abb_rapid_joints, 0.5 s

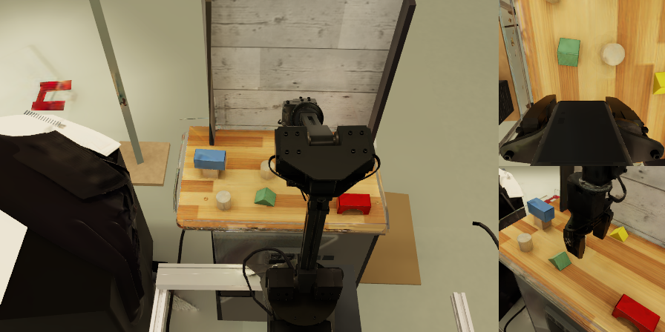R joints 2 -1 37 4 53 -89, 250 1 80, 1 1 -100, 100 -5 1, 55. Camera -298 70 809, 60 2 -80, 2 -100 0
MoveAbsJ [1.6,-1.1,37.4,3.5,53.1,-88.8], vmax, fine, tool0;
g_MoveTo 55.4;

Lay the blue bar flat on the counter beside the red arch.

MoveAbsJ [14.6,2.5,31.0,2.9,56.2,-74.8], vmax, fine, tool0;
g_MoveTo 55.9;
